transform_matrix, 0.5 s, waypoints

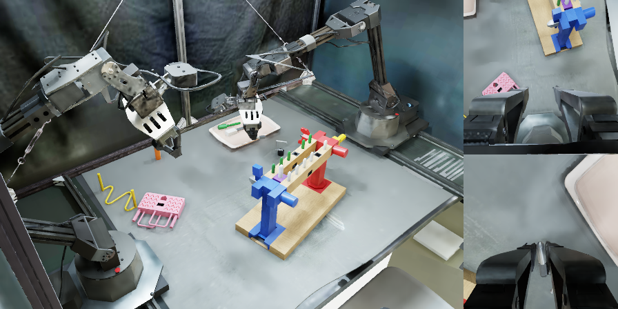R 160 -69 88, 5 -8 -100, 78 -62 9, 8. L -11 295 304, -3 -46 -89, -100 9 -1, 29. Camera -573 586 755, 63 -49 -60, -62 -79 0
right matrix: 0.629 0.775 0.052 0.160 0.776 -0.625 -0.083 -0.069 -0.032 0.093 -0.995 0.088; gripper: 0.008
left matrix: -0.089 -0.996 -0.034 -0.011 -0.885 0.094 -0.456 0.295 0.458 -0.011 -0.889 0.304; gripper: 0.029

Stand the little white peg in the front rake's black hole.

right matrix: 0.642 0.519 0.564 0.098 0.722 -0.657 -0.218 -0.059 0.257 0.547 -0.797 0.181; gripper: 0.000
left matrix: -0.090 -0.995 -0.034 -0.011 -0.884 0.095 -0.457 0.295 0.458 -0.011 -0.889 0.304
